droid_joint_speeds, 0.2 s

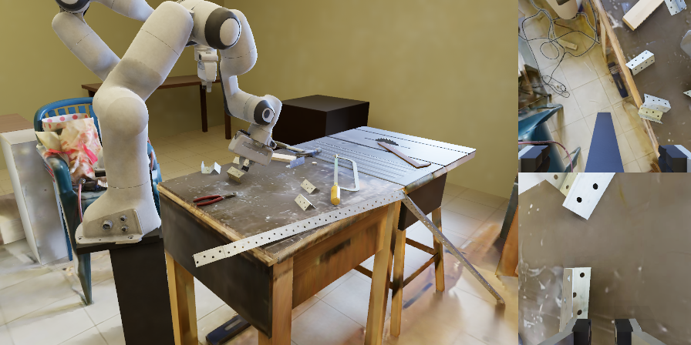R joints 11 37 22 -114 -7 120 -30, 405 -4 43, -48 -16 -86, 80 34 -50, 16. L joints 0 -37 1 -158 0 119 45, 330 282 309, -3 -1 -100, 1 -100 1, 78. Camera 42 -1251 521, 30 88 -36, 95 -32 0

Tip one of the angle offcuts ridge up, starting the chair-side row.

[-0.02, -0.34, 0.01, -0.43, -0.03, 0.56, 0.03, 0.79, 0.00, 0.00, 0.00, 0.00, 0.00, 0.00, 0.00, 0.00]
